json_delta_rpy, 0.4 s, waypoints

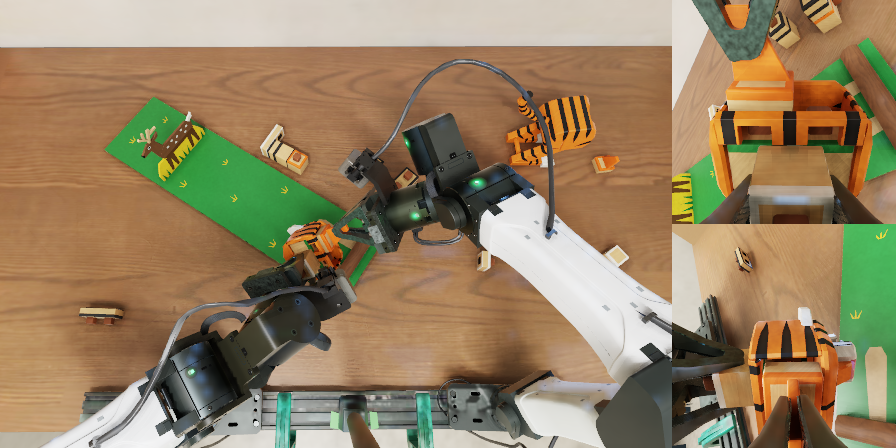R 257 22 201, -7 82 -57, 73 -34 -59, 5. L 205 79 178, 75 -29 -60, -66 -45 -60, 31. Camera 65 33 784, 33 -1 -95, -1 -100 0

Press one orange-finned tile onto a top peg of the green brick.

{"right": {"position": {"x": 1.1, "y": -1.9, "z": -0.9}, "rotation": {"roll": -0.5, "pitch": -0.2, "yaw": -0.5}, "grip": 0.00}, "left": {"position": {"x": -1.0, "y": 0.4, "z": -3.8}, "rotation": {"roll": 0.0, "pitch": 0.4, "yaw": -0.2}, "grip": 0.00}}
